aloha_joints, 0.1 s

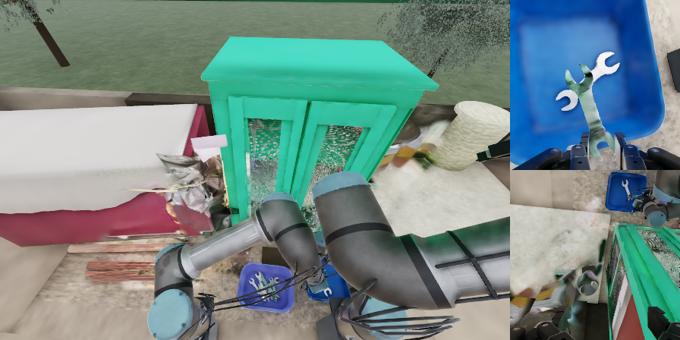R joints 1 -115 75 -52 -61 -89, 267 -529 996, 49 -1 -87, -1 100 -2, 88. L joints 18 -22 92 -157 -103 -147, 255 -256 117, -23 -1 -97, -94 26 22, 31. Camera -83 63 1327, 68 0 -73, 0 -100 0
[0.308, -0.387, 1.614, -2.743, -1.791, -2.572, 0.36, 0.011, -2.004, 1.316, -0.902, -1.061, -1.561, 1.00]

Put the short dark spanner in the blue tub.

[0.278, -0.242, 1.424, -2.695, -1.806, -2.601, 0.00, 0.011, -2.004, 1.316, -0.902, -1.061, -1.561, 1.00]
